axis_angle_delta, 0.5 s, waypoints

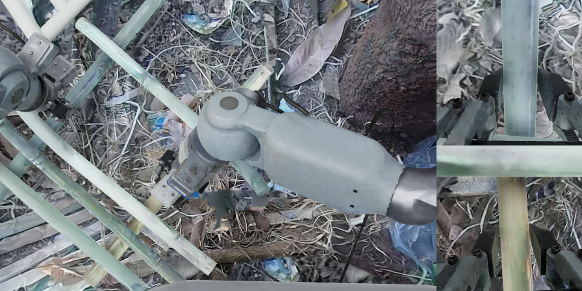R 299 131 88, -15 39 -91, 59 77 23, 32. L 455 327 90, 16 -11 -98, -57 -82 0, 31. Camera 103 29 1183, 25 0 -97, 2 -100 0

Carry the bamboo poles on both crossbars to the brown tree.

right position: -0.2 -15.2 -0.2; rotation: -0.02 0.00 1.00 29.7; gripper: 0.0
left position: -14.8 -10.2 -0.2; rotation: 0.00 0.02 1.00 29.6; gripper: 0.0
